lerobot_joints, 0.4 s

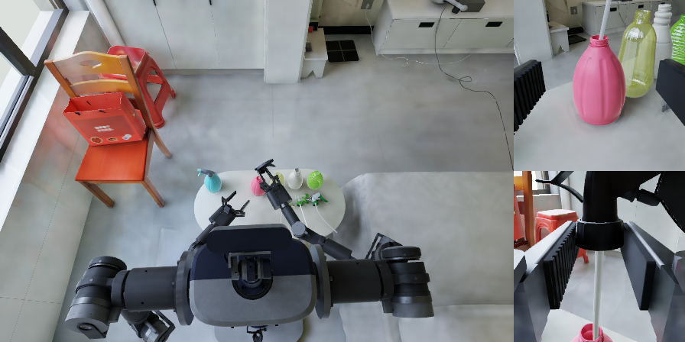R joints -82 75 33 -90 -87 29 105, 550 -50 248, 89 45 -1, 45 -89 -1, 30. L joints -69 -91 129 -88 3 -7 10, 465 52 152, 77 -62 -18, -63 -78 2, 73. Camera -91 -18 1497, 46 0 -89, -4 -100 -1
{"right_j1.pos": -81.9, "right_j2.pos": 75.4, "right_j3.pos": 33.4, "right_j4.pos": -89.8, "right_j5.pos": -87.4, "right_j6.pos": 29.2, "right_j7.pos": 105.1, "right_grip.pos": 40, "left_j1.pos": -68.8, "left_j2.pos": -91.1, "left_j3.pos": 128.6, "left_j4.pos": -88.2, "left_j5.pos": 3.0, "left_j6.pos": -7.4, "left_j7.pos": 10.3, "left_grip.pos": 98}

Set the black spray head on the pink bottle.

{"right_j1.pos": -76.4, "right_j2.pos": 79.3, "right_j3.pos": 24.5, "right_j4.pos": -74.1, "right_j5.pos": -98.8, "right_j6.pos": 36.9, "right_j7.pos": 122.4, "right_grip.pos": 18, "left_j1.pos": -68.8, "left_j2.pos": -91.1, "left_j3.pos": 128.6, "left_j4.pos": -88.2, "left_j5.pos": 3.0, "left_j6.pos": -7.4, "left_j7.pos": 10.3, "left_grip.pos": 100}
